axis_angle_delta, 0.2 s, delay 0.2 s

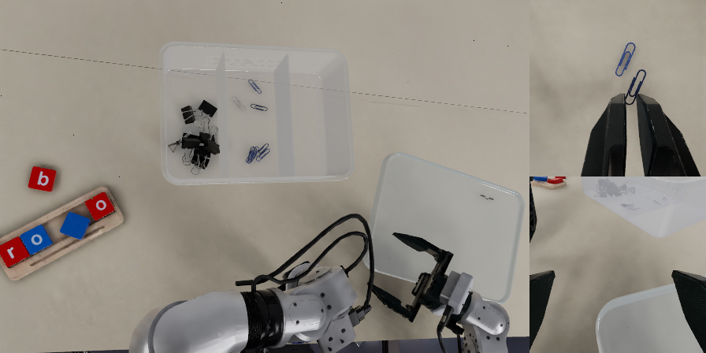R 242 -148 56, 51 84 -20, 85 -52 1, 82. L 202 -7 30, -15 -9 -99, -47 88 -1, 8. Camera 293 208 700, 11 -25 -96, 0 -97 25

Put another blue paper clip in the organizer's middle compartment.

right position: 0.0 0.0 0.0
left position: 1.3 0.5 4.4; rotation: -0.14 0.98 -0.10 0.8; gripper: 0.0
